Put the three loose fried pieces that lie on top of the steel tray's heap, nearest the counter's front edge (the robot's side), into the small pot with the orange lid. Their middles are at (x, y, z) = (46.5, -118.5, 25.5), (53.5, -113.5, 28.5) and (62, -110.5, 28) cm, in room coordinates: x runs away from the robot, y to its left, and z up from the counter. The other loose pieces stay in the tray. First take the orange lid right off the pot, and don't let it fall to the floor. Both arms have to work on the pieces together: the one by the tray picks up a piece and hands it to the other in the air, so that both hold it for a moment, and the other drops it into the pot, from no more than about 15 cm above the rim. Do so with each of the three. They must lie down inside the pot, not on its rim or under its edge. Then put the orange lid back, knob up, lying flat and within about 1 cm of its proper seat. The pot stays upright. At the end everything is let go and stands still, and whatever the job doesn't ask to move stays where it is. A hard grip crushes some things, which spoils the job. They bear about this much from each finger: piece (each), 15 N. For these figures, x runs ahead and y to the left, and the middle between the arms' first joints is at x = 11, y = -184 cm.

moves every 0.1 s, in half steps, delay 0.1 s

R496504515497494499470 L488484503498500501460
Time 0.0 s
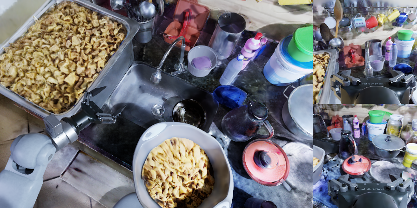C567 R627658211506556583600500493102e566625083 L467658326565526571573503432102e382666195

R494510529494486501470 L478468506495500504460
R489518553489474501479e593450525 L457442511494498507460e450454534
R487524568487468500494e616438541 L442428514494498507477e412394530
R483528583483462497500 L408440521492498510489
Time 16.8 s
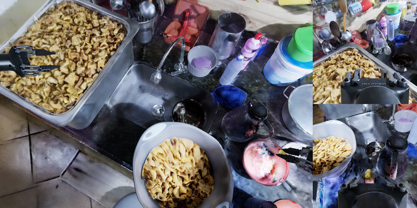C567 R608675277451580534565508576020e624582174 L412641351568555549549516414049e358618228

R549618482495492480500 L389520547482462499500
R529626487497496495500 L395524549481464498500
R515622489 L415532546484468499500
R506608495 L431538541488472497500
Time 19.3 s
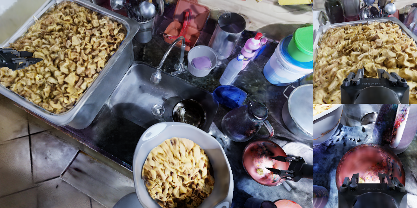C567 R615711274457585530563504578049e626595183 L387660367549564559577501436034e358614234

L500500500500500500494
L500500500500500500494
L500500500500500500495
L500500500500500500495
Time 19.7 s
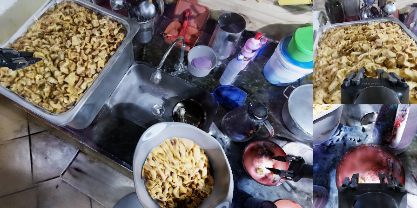C567 R615711274457585530563504578049e626595183 L387660367549564559577501436032e358614234

L500500500500500500507
hold
hold
hold
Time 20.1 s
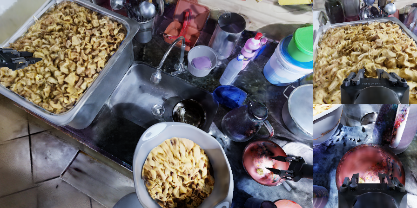C567 R615711274457585530563504578049e626594183 L387660367549564559577501436032e358614234

R500480500 L500482500
R500460500 L500462500
R500430500 L520434495502502499500
R499410498 L536422488504504500500
R492388506501500502500 L579432470512520501500
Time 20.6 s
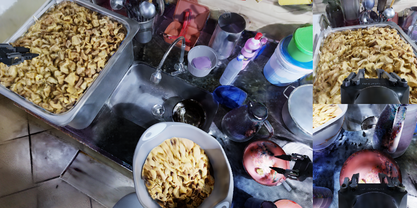C567 R615698275457585530563505578049e625589179 L391649366550563560576501435032e358614233

R480378509503502505500 L610454456519534502500
R456380520507508521500e500486458 L629474449521540501500
R439388526510514535500 L631486446521542501500e497498484
R423410529506516541500 L633492445521542501500e498498490
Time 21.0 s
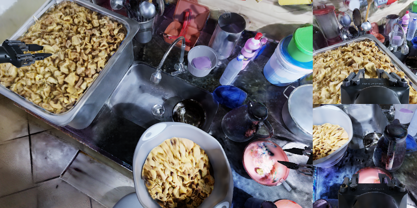C567 R606674278447577536566512574049e625585172 L414641357564555553556513418032e358615230

R410422533505516544500 L630496444521542501500
R396440537503514545500 L630494444522542499500
R393458536501512546500 L630492447522540496500
R387466537500508547500 L632492447522540496500
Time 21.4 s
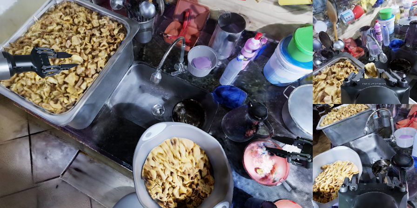C567 R586658287429554545567532567049e626588171 L440640346579547541531528409032e358615231

R386470535500506547500 L631492446522540496500
R384472536498504547500e507546530 L630490444522540494500
R384470536498504547500e504550538 L629492445521540493500
R383470539496502548500 L629492445521538493500
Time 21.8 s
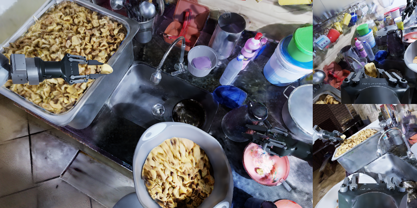C567 R564650296418527550556554563049e627596177 L467638336590538523505543410032e360614239

R383470537496498548500 L627492446521536493500
R383472539495496546500 L629492445522538490500
R385472538493496547500 L627492446521538488500
R384472540495494546500 L612496450517532490500
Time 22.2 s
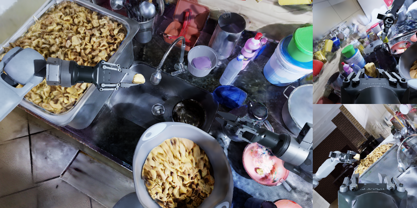C567 R541642305413498549533572561049e625605190 L494635325596529503486558419032e364611252

R387476541494492545500 L599498456514528491500
R400480540497494528500 L573500466510520493500
R412484539499498512500e465500571 L550502479506514495500
R439484530e471478556 L523504492503506497500
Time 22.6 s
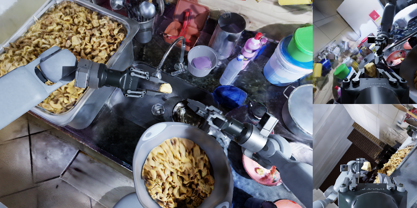C567 R521636313414479546514579560049e619612205 L509634318597523490477565428032e370609263

R452494520 L506504499
R481500511 L496506502
R495502503 L498504501
L498504501
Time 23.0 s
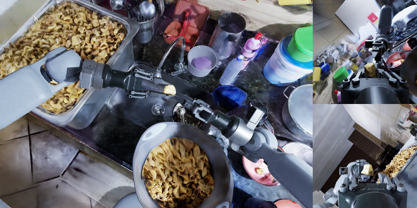C567 R514636315413480546513579560049e616610211 L510634317597523490477566428032e371609264

hold
hold
R484496512502500499495
R465492520499500498495
R455488523500500500494
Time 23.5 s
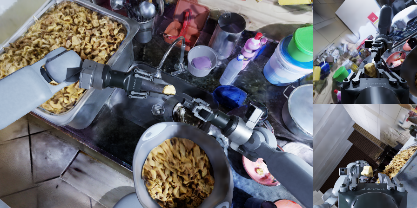C567 R511635318413481546514579560046e615609213 L510634317597523490477566428032e371609264

R460488519502500499494e477480535
R478494510500500500494e482480524
R492500502499498498494
R500504500500500500494
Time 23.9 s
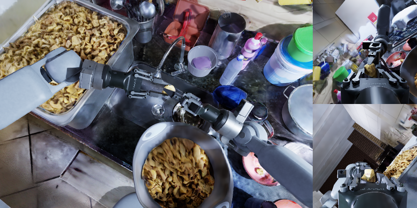C567 R506633320413481546514579560039e612607218 L510634317597523490477566428032e371609264

R500502500500500500494
R497502499500500500494
R497502499500500500494
R497502499500498500494
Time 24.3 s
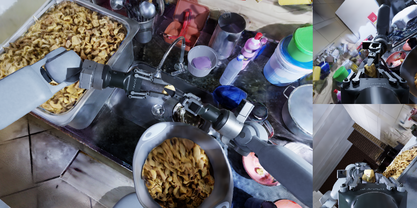C567 R507633320413480546514578560032e612607218 L510634317597523490477565428032e371609264

R500502500500500500494
R500502500500500500495
R500502500500500500495
R500502500500500500507
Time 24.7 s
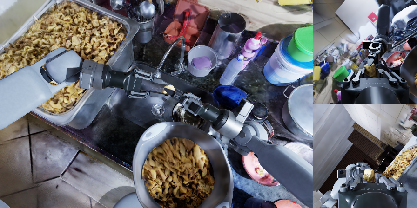C567 R506633320413480546514578561031e611607218 L510635318597523490477565428031e371609264

hold
L500498500500500500519
L500498500500500500519
L500498500500500500513
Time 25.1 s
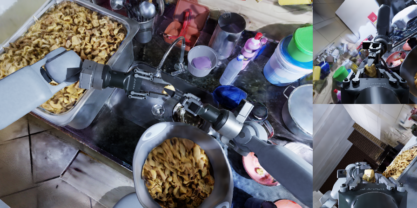C567 R506634320413480546514578560031e611607218 L510634318597523490477565428046e371609264

hold
hold
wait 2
R517504490 L481496502
R535508481 L464492503500500504500
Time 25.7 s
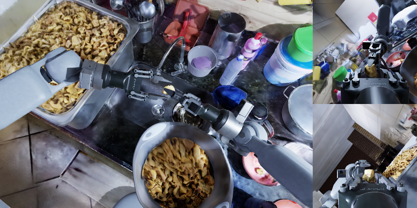C567 R507634320413480545514578561031e613607216 L509634317597523489476565428049e370609263

R570516470500502496500 L435486517499494507500
R587522460500502491500 L416482523497492508500
R608528457501504473500e538450425 L396490542491480509500
R616532455503506459500e537432414 L388496554486470509500
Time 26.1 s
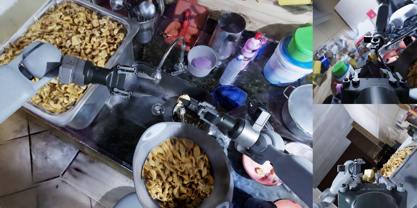C567 R523640311412489546522576561031e618603206 L493632321595529495477561424049e365611255

R626528459507506453500 L387502561483468510500
R624534458506506451500 L392506566483468510500
R625532462506504451500 L391508570484466508500
R623532461505500454500 L388512572481464507500
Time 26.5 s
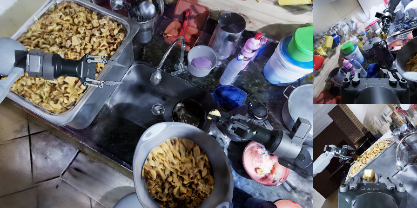C567 R548648302414519548549561563031e623591190 L470634334592536513493549413049e361613245

R627532465505498454500 L388512572481464507500
R628534467502498453500e504476447 L390514571481466507500
R628532467502496453500e503482454 L390516571481466507500
R625530466503494454500 L388516572480464505500e501510497
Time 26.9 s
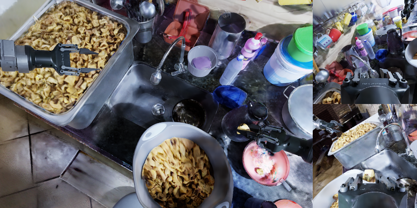C567 R573657294424547545564539566031e624584180 L449636348585544529513536407049e360615241

R626534468500492453500 L385516571479462503500e501510502
R625536466499490454500 L385514571481462502500
R618548469497486455500 L387514570481464502500
R609562469495486456500 L387512570481464502500
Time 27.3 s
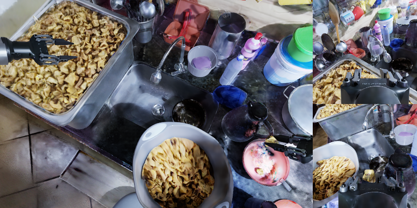C567 R598667286441571538567517572031e623581178 L426639362575551543537522410049e361615242

R592584475495486460500e499508518 L387518570480462500500
R578598477495486465500e503520525 L387518570480462500500
R548616484495492480500 L388526572480462500500
R528626489497496495500 L391530570481462498500
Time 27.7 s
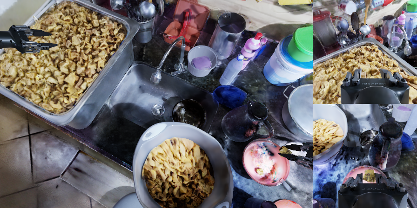C567 R614686282457585532563503578031e623584183 L405642376562558553559510420049e362613248

R513622490 L406542559484464499500
R506608493 L424548551486470498500
R499574498 L453544533488480499500
R499552498 L469536523491484500500
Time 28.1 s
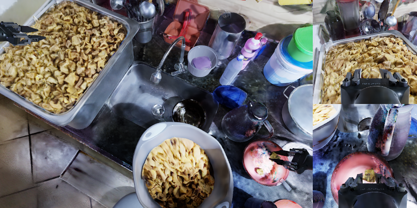C567 R616708280457585530562504578031e624592189 L390650386552562559574502433049e365611254

R502522504 L483522510496492500500
R499506503e502510495 L493510503
R498498505e503506492 L496504502
L500504500
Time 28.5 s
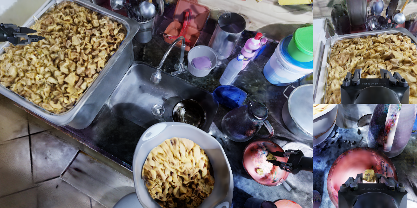C567 R616711281457585530562504578031e624595190 L388652388550563560577500436049e365611255

L500504500
L500504500
hold
hold
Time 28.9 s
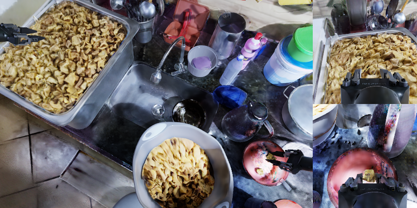C567 R616711281457585530562504578031e624596190 L388653388550563560577500436049e366611255

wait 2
R500500500500500500520 L504520505
R500500500500500500520 L510540508
R500500500500500500514 L509550505498500501495
L506544504498500501495
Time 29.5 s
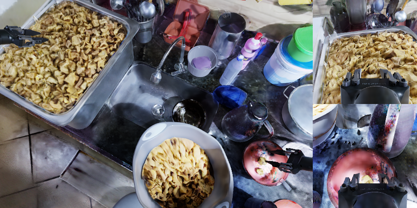C567 R616711281457585530562504578050e624596190 L390659389550563560577500436048e366610256

L503524503501500502494
L498508501501500502494
L499500498500500500494
L499500498499500498494
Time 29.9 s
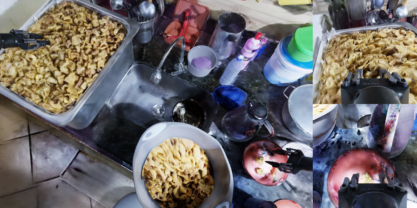C567 R616711281457585530562504578050e624596190 L390662390549563560577501436040e366610256

L499500498500500500494
L497500499500500500494
L499500498500500500494
L500500500500500500494
